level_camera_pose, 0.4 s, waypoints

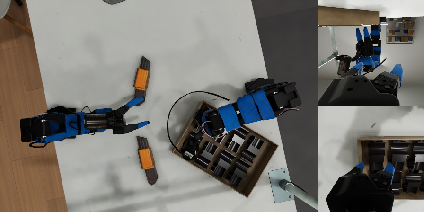R 132 649 -33, -1 100 0, 85 1 -53, 50. L -43 591 -17, 100 3 7, -7 -3 100, 58. Camera 710, -1 100 2, 100 1 0
R533662242499600500585501447050 L489648246600503507493497600058

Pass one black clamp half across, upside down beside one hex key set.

R534669242499600500587501450049 L490647246600500508492500600058
